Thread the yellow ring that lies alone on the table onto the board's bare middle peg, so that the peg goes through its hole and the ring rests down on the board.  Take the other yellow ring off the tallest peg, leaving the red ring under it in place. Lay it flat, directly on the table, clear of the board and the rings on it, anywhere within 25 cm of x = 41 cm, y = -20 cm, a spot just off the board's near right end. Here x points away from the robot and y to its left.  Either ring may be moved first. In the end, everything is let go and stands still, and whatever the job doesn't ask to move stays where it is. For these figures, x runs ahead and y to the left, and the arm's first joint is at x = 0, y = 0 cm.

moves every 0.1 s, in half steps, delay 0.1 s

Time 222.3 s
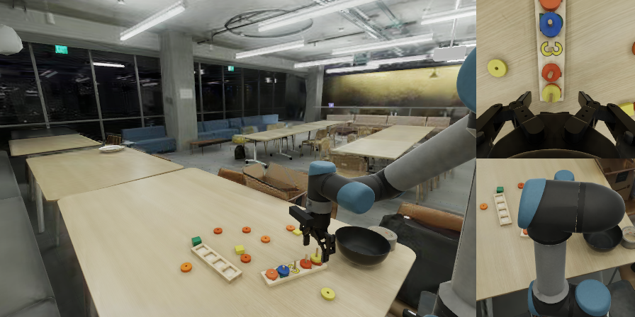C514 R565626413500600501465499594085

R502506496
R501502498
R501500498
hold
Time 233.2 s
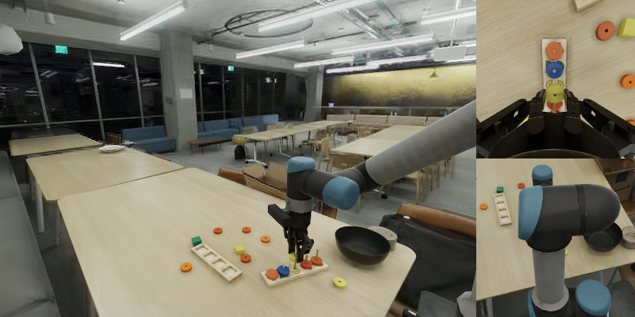C514 R547620405500600500466499594034

R503510495
R503510495
R503510495
R503512495
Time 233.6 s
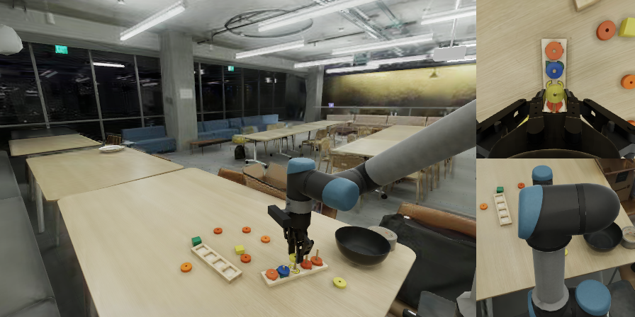C514 R547621405500600500466499594034

R503512495
R503510495
R503510495
R504510493
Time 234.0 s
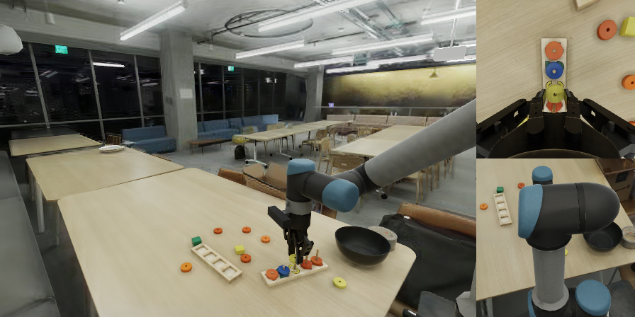C514 R547622405500600500466499594034

R504510493
R500500500
R500500500500500500490
R500498500
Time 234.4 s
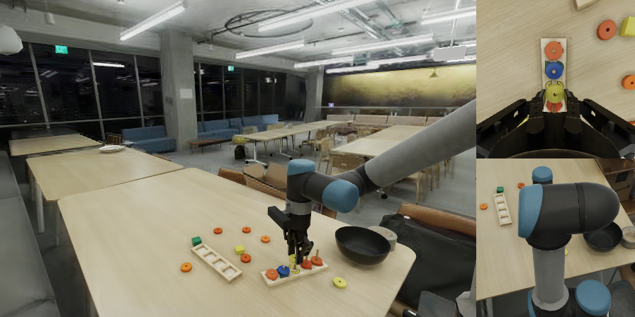C514 R547622405499600501466499594034

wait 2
R501492498
R501484498
R502476496
R501468494
R498470495
R497472496
